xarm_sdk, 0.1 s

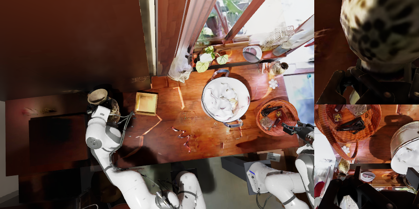R 346 -333 225, 47 3 -88, 1 100 4, 89. L 612 746 249, 71 5 -70, -12 99 -4, 81. Camera 398 443 1401, 13 -2 -99, -12 -99 0
right.set_servo_cartesian([346.0, -332.5, 225.4, 177.6, 28.2, 178.5])
right.set_gripper_position(850)
left.set_servo_cartesian([612.0, 746.4, 248.7, -176.4, 45.1, -170.6])
left.set_gripper_position(774)

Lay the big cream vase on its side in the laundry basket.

left.set_servo_cartesian([619.3, 748.3, 283.4, -179.5, 44.8, -173.3])
left.set_gripper_position(401)
